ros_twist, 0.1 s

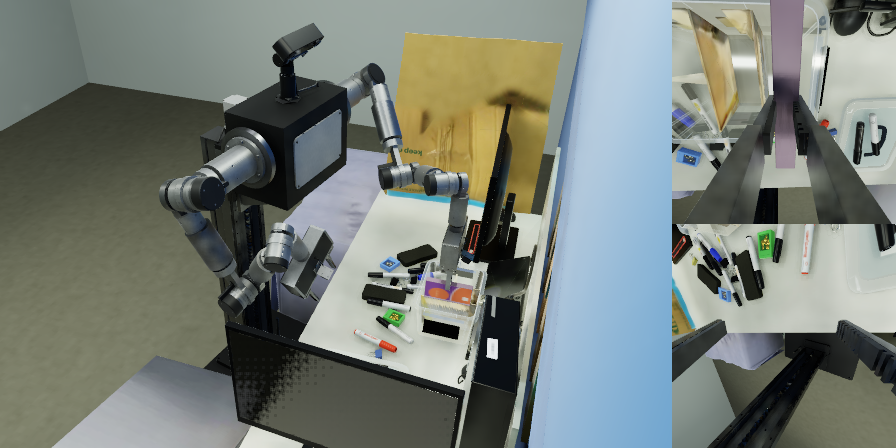R 278 -142 228, 0 53 -84, 0 -84 -53, 91. L 541 68 189, 2 -5 -100, 24 -97 5, 13. Base. Camera 981 -1210 1285, -44 70 -56, 85 53 0

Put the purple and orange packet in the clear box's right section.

right_twist: {linear: {x: 0.000, y: 0.000, z: 0.000}, angular: {x: 0.00, y: 0.00, z: 0.00}}
right_gripper: {position: 0.092}
left_twist: {linear: {x: 0.015, y: -0.014, z: -0.030}, angular: {x: -0.03, y: -0.02, z: -0.02}}
left_gripper: {position: 0.000}
cmd_vel: {linear: {x: 0.000, y: 0.000}, angular: {z: 0.00}}
